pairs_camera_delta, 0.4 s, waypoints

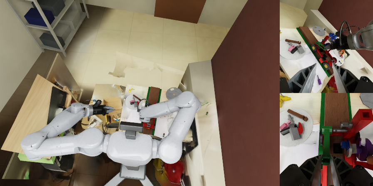R 55 150 1339, 8 3 100, 98 19 -8, 12. L -196 123 1190, 86 0 51, 48 34 -81, 29. Camera 1355, 2 -48 -88

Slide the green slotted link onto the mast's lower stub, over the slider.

R: position x=+5 y=+1 z=+0 rotation rx=-0.2 ry=-0.2 rz=-0.1 grip=-12 | L: position x=+0 y=+0 z=+0 rotation rx=+0.0 ry=+0.1 rz=+0.0 grip=+1
